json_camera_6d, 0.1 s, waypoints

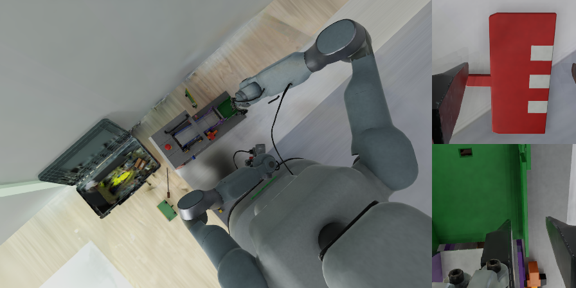R 97 -163 1182, -14 16 98, 62 79 -4, 24. L 207 100 1258, 0 5 100, 100 -6 0, 63. Camera 1283, 0 -6 -100
{"right": {"position": [0.097, -0.163, 1.182], "rotation": [0.775, -0.596, 0.211, 0.616, 0.786, -0.044], "gripper": 0.024}, "left": {"position": [0.207, 0.100, 1.258], "rotation": [-0.057, -0.997, 0.051, 0.998, -0.057, 0.002], "gripper": 0.063}}

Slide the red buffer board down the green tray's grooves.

{"right": {"position": [0.097, -0.162, 1.182], "rotation": [0.770, -0.599, 0.220, 0.620, 0.783, -0.041], "gripper": 0.025}, "left": {"position": [0.208, 0.101, 1.266], "rotation": [-0.050, -0.997, 0.065, 0.999, -0.050, 0.006], "gripper": 0.062}}
